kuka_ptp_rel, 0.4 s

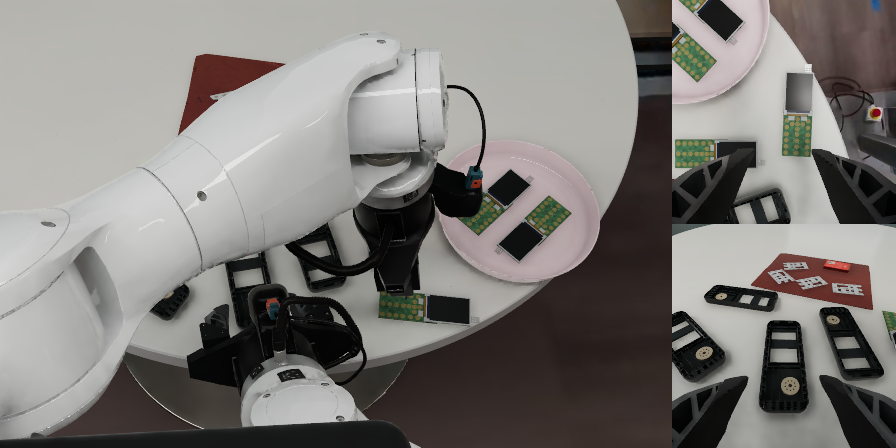R joints -92 -66 43 -110 38 27 -47, 404 -35 33, 81 13 -58, 16 -99 0, 55. L joints 27 -103 -18 -44 13 46 -70, 437 -180 58, -1 -21 -98, -100 10 -1, 45. Camera -1 -16 853, 52 -11 -85, -7 -99 8

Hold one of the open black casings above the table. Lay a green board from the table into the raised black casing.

R: GRIP(53.8)
L: PTP_REL {A1 1.37, A2 -3.43, A3 -0.28, A4 5.03, A5 -0.06, A6 -2.06, A7 2.50}
L: GRIP(44.0)
